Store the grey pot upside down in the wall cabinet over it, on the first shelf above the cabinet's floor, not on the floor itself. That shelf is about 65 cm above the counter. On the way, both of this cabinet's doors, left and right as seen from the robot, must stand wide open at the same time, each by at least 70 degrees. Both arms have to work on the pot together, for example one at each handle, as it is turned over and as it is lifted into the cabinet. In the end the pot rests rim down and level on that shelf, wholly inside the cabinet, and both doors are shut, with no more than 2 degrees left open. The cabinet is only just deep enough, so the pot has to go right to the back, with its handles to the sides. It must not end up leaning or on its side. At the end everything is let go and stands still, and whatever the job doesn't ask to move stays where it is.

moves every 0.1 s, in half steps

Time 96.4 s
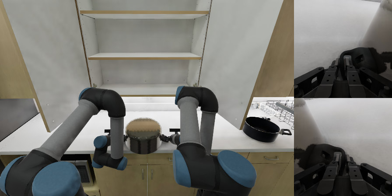C525 R544698476476559577597515519012 L442698474522559577598485484012

R502502500500500500488 L498500500500500500489
R502502500500500500488 L498500500500500500489
R502502500498500500488 L498500500500500500489
hold
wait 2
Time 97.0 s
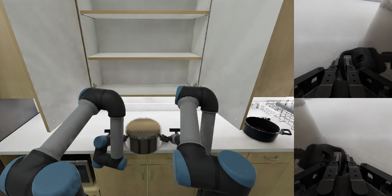C525 R544698476475560576597516519012 L442698474522559577597485484012

hold
R502490498 L498488500
R502478498 L498476500
R502466498 L498466500
R502462502 L500462500500500500490
R502458502 L500458502
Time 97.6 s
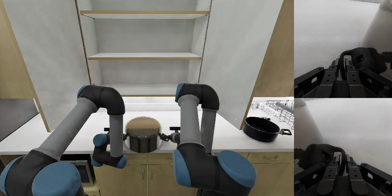C525 R544694475475561576597516519012 L442694474522560577598485484012

R502458504 L500456502
R502456504 L500456502500500500490
R502456504500500498490 L500456502
R504466504 L500468504
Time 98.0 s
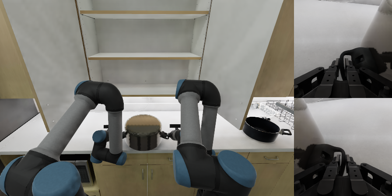C525 R544688475475561575597516519012 L442688474522561576598485484011

R502466502 L500466502
R502464502 L500464500
R500454502 L498456500500500500490
R500454502500500500490 L498456500
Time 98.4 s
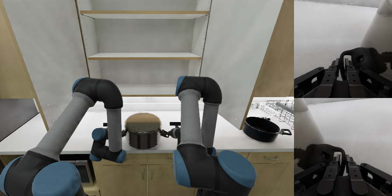C525 R543683475476562575597516519012 L442683473522562576598485484011

R500454502 L498456500
R502454500 L500456500500498498490
R500456500 L500456500
R500456500 L498454500
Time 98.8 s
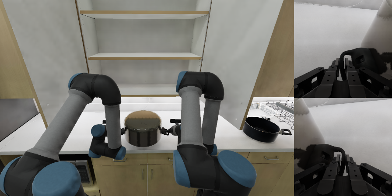C525 R543677474475563574597516519012 L441677472521563575598484485011

R500466502 L500466500
R500466502 L500466500
R500464502500500500490 L498466500
R498454502 L498456500500500500490
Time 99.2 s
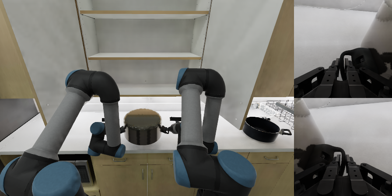C525 R543673473475563573597516518011 L441673472521563575598484485011

R498454502 L498456500
R498454500 L498454498
R498456500 L498456498
R498456500 L498456500
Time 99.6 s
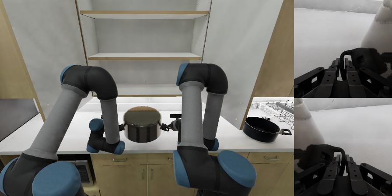C525 R542667473475564573597517518011 L440667471521563574598485486011

R496456500 L496456500
R498466500 L498466500
R498466502 L498466500
R498464502 L498464502
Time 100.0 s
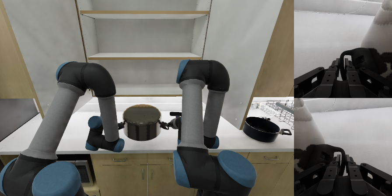C525 R542662473475564573597517518011 L440662471521563574598485486011

R496456502 L498456502
R496456502 L496456502
R496456504 L496456500
R496454502 L496454500
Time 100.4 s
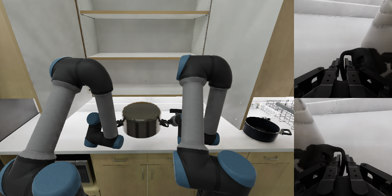C525 R541656473475564573597517518011 L439656471521563574598485486011

R496454502 L498456502
R496456502 L498456502
R498468502 L498468502
R498468502 L498466500
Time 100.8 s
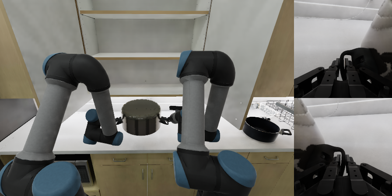C525 R541651472475564573597516518011 L438651471521563574598485486011

R496464502 L498464502
R496454504 L496454502
R494454501 L496456502
R496456502 L496456500
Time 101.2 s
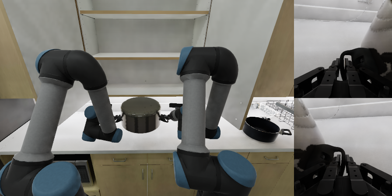C525 R540646473475564573597516518011 L438646471521563574598485486011

R496456502 L496456500
R496456502 L498456500
R494456501 L496456502
R496468502 L498468502
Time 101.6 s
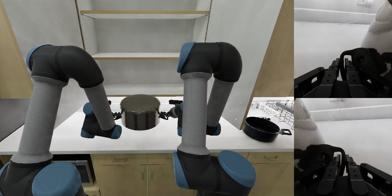C525 R539640473475564573597516518011 L437640471521563574598485486011

R496468502 L498466500
R496464502 L498464500
R494454501 L498454500
R494454501 L498456502
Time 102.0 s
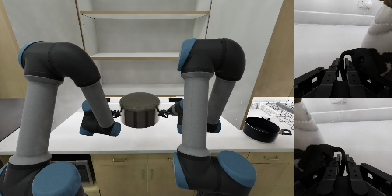C525 R538636472476564573597516518011 L436635471521564574598485486011

R496454502 L498454502
R494454503 L498456502500502498490
R494454503 L498454502
R494454503502500498490 L498454502
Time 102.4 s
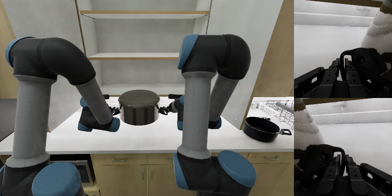C525 R538630472476564573597516518011 L435630471521564573598484485011

R496464502 L500464502
R496464504 L500464504
R496462504 L500460504
R496454504 L498452504
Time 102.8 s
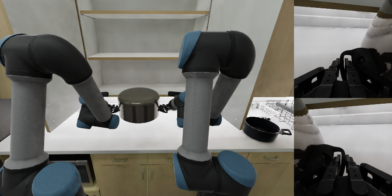C525 R537625472476565573597516518011 L435625471521565573598484485011

R496452504 L498452502
R494452503 L498452504
R494452503 L498452504
R496454502 L498452504
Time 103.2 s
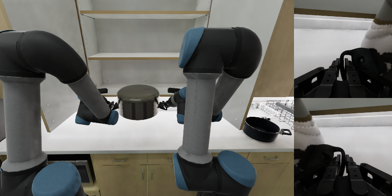C525 R536619472476565572597516518011 L434619471522565573598484485011

R496454504 L500452502
R496464504 L500462502
R496464504 L500462502
R496460502 L500460504
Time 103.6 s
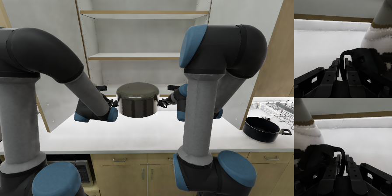C525 R536615472476565572597516518011 L433615471521565573598484485011

R496452502 L500452504
R496452504 L500452504
R496452504 L500452502
R496452504 L500450502
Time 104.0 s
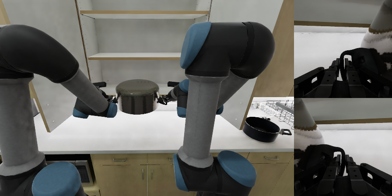C525 R535609473476565572597516518011 L433609471521565573598484485011

R494452501 L500452502
R494452501 L500450502
R496462502 L500462502
R498462502 L502462502
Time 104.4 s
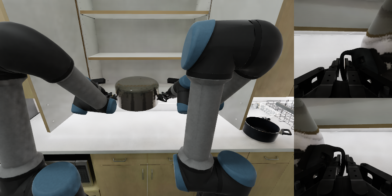C525 R535604473476565573597516518011 L432604471521565573598484485011

R498460502 L502460502
R496452502 L502450502
R496452502 L502450500
R496452502 L502452500
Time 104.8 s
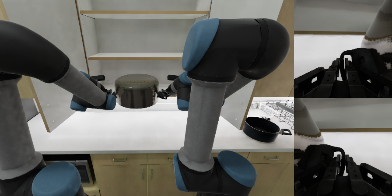C525 R535598473476565572597516518011 L432598471521565573598484486011

R496452502 L502452502
R496452502 L502450502
R496452502502500500490 L502450502
R496462502 L502462500
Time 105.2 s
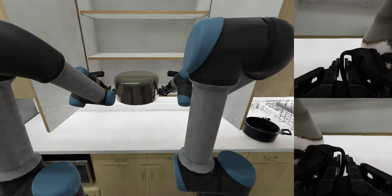C525 R534593473476565572597516517011 L432593471521565573598484486011

R496462500 L502462500
R498460500 L504460500
R498450500 L504450500
R498450502 L504450500
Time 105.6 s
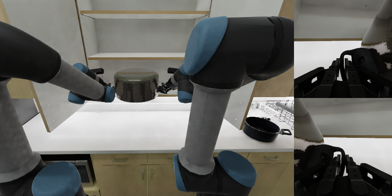C525 R534588473477565572597516517011 L432588471521565573598484486011

R498450502 L504450500
R498452502 L504450500
R496452500 L504450500
R496452500 L504450500
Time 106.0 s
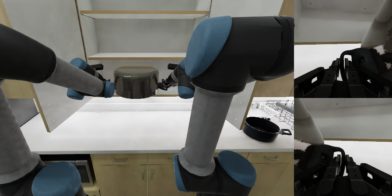C525 R534582473477565572597516517011 L432582471521565573598484486011

R496462500 L504462500
R498462500 L504462500
R496460500 L504458500
R496450500 L504450500
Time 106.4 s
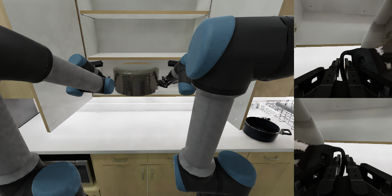C525 R534577473477565572597516517011 L432577471521565573598484486011

R496450500 L504450500
R498450500 L504450498502500500490
R498450500 L506448499
R496450500 L506450499
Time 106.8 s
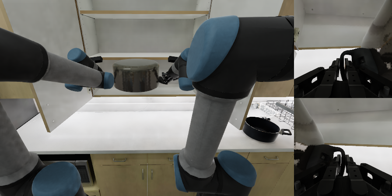C525 R534571473477565572597516517011 L431571471520565573598485486011

R496450498 L506450501
R498462498 L506462499
R498462498 L506460499
R496460500 L506458499
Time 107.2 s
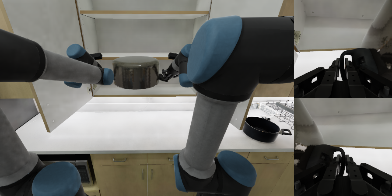C525 R534567473477565572597516517011 L432567471520565573598485486011

R496450500 L506450499
R496450498 L504450498
R496450498 L506450499
R496450498 L506450499
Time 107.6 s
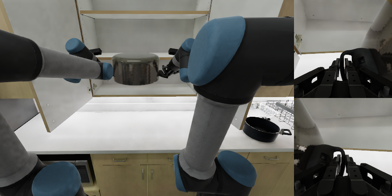C525 R534561473477565572597516517011 L431561471520565573598485486011

R496450498 L506450499
R496450498 L506450497
R496462498 L506462497
R496462498 L506462497
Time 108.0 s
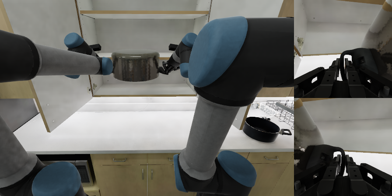C525 R534556473477565572597516517011 L431556471520565573598485486011

R496460498502498500490 L506458499
R496450498 L506448499
R496450498 L506450499
R496450498 L506450497
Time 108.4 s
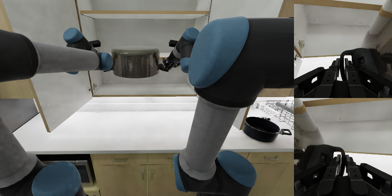C525 R534550473477566571597516517011 L431550472520565573598485486011

R496450498 L506450497
R496450496 L506450497
R496450496 L506450497502502498490
R496462496 L506460497
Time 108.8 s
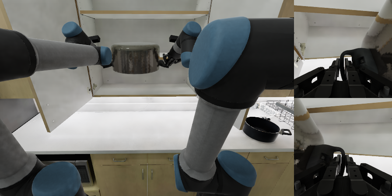C525 R534544473477566571597516517011 L431544472520565573598485486011

R496462502 L506460501
R496460504 L506460505
R495452508 L505452506
R495454508 L505454506
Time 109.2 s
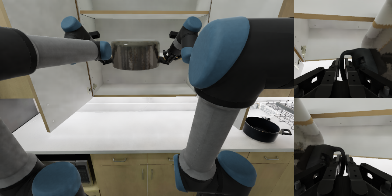C525 R534539475477566572597516517011 L431539473521565573598485486011

R495456508 L505456508
R495456508 L505458508
R493458507 L505458510
R493458507 L505458508
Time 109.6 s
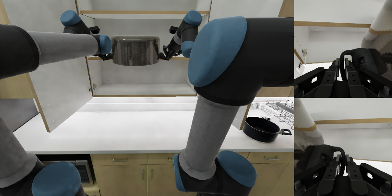C525 R534533476477566572597516517011 L431533475521565573598485486011

R494470503 L505470506
R496480502 L506482501
R494488497 L506490499
R494488497 L506488499
R494488497 L506488499
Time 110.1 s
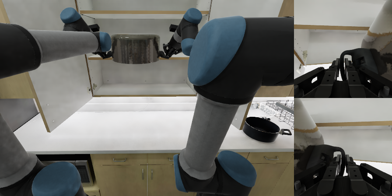C525 R534532477477566572597516517011 L431531475521565573598485486011

R494488497 L506490499
R494488497 L506492499
R494488497 L506492499
R494488497 L506492499
R494488497 L506492499
R494488497 L506492499
R494488497 L506492499
R494488497 L506492499
R494488497 L506492499
R494488497 L506492499
R495488510 L505492510
R494488522 L506494523
R493488530 L505494531
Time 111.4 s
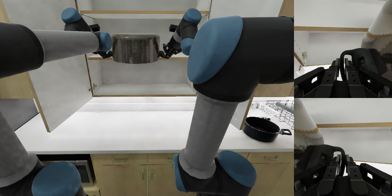C525 R534532480477566572597516517011 L431531478521565573598485486011

R493488530 L505494531
R493488532502498502490 L505492533500502498490
R493488532 L505492533
R493488532 L503492532
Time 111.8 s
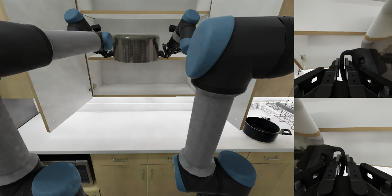C525 R534532486476566571597516517011 L431531484521565573598484486011

R493488530 L505494531
R492488519 L504492520
R492486519 L504492520
R492486523 L504492524
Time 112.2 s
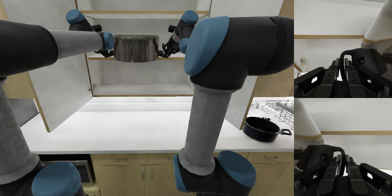C525 R534532490476566571597516517011 L431531488521565573598484486011

R493486532 L505494533
R493488532 L505494533
R493488530 L505494533
R491488531502498500490 L503494532
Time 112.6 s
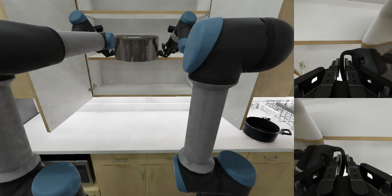C525 R534532496476566571597516517011 L431532494521565573598484486011

R491488529 L503494532500500500490
R491486529 L503494530
R494488520 L506494521
R492486517 L504494518
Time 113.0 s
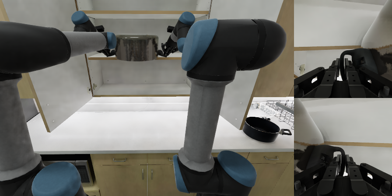C525 R534533501476567571597516517011 L431532499521566572598484486011

R492488517 L504494518
R492486521 L504494524
R494488520 L506494521
R494488518 L506494519500502498490
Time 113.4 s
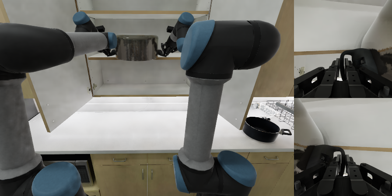C525 R534533505476566571597516517011 L431532503521566572598484486011

R493488515 L505494516
R493488513 L505494514
R493488511500500500490 L505494514
R493488509 L505494512
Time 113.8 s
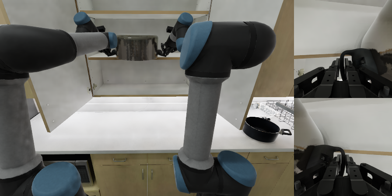C525 R534533508477567570597516517011 L431532506521566572598484486011

R493488509 L505494510
R493488507 L505494508
R493488507 L505494508
R494488505 L505492508
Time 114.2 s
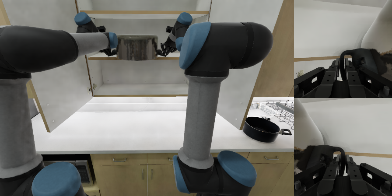C525 R534533510477567570597516516011 L431532508521566572598484486011

R494488505 L505492506
R494488503 L505494506
R494486503 L506494505
R492488503 L506494505
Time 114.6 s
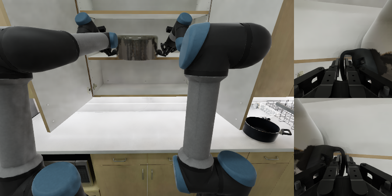C525 R534533511477567570597516516011 L431532509521566572598484486011

R492486503 L506492505
R492488503 L505494506
R494486503 L505494506
R494488503 L506494505
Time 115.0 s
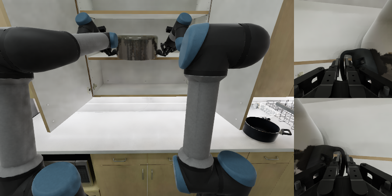C525 R534533512477567570597516516011 L431532510521566572598484486011

R492488503 L506494505
R492488503 L506494505
R494486503 L505494506
R494486503 L506492505
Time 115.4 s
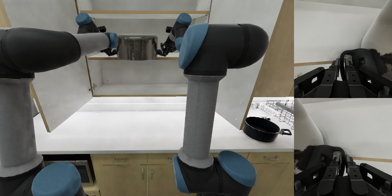C525 R534533513477567570597516516011 L431532511521566572598484486011

R492486501 L506492503
R492488499 L504494500
R492488499 L504494500
R492488497 L506494501
R494488497 L506494499
R494490497 L506496499
R494488497 L506496499
R494488497 L506494499
R494490497 L506494499
R494490497 L506494499
R494490497 L506494499
R494490497 L506494499
R494492497 L506494499
R494492497 L506494499
R494490497 L506494499
R493492509 L505496510
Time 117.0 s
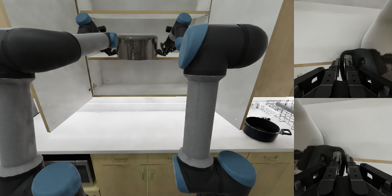C525 R534532513477567570597516516011 L431532511521566572598484486011

R494492522 L504496522
R493494530 L505496533
R493494530 L505496533
R493494530 L503498532
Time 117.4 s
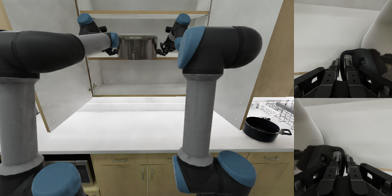C525 R534532519477567571597516517011 L431532517521566572598484486011

R493494532 L503498532
R494494526 L504498526
R494494526 L504498526498500500490
R494494528 L504498528
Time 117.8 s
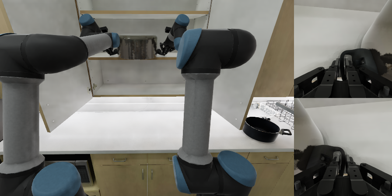C525 R534533524477567571597516517011 L431532522521566572598484486011

R493494532 L503498532
R493494532 L503500532
R493494530 L503500532
R493494532 L503498532
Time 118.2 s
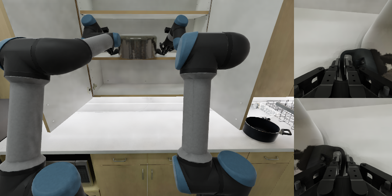C525 R534533530477567571597516517011 L431533528521567572598484487011

R494494526 L504498526
R494494526 L504498526
R494496526 L504498528
R493496532 L503498532
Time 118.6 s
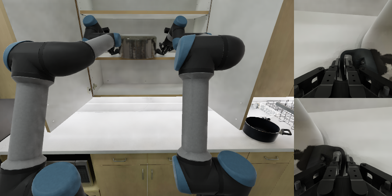C525 R534533535477567571597516517011 L431533533521567572598484487011

R493496532 L503498532
R493494532 L503500532
R493494530 L503498532
R494494526 L504498526
